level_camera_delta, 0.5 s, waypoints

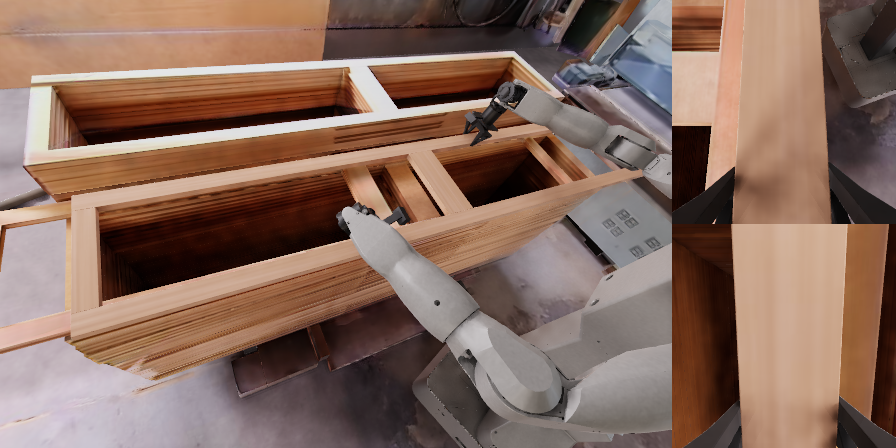R 673 776 998, -25 96 -10, -38 0 93, 51. L 270 770 481, 57 79 23, 37 0 -93, 52. Base. Camera 1775, 14 82 56, 99 -17 0

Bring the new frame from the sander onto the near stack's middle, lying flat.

R500500500500500500479 L500500500500500500479 B518516500
